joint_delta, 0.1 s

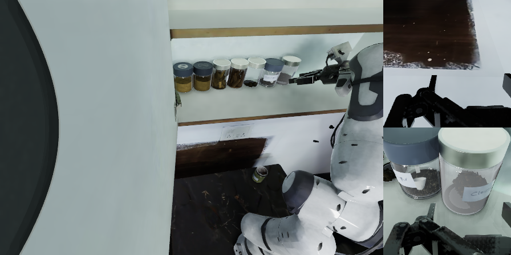R joints -29 -8 -8 -83 54 98 111, 554 -484 745, 73 46 -50, 54 -84 0, 87. L joints 4 -60 14 -161 8 131 1, 359 405 392, 50 3 -87, -12 99 -3, 88. Camera -86 32 1091, 69 -3 -72, -4 -100 0

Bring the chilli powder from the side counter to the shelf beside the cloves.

R485447478465500458493501 L563550528507532566489500
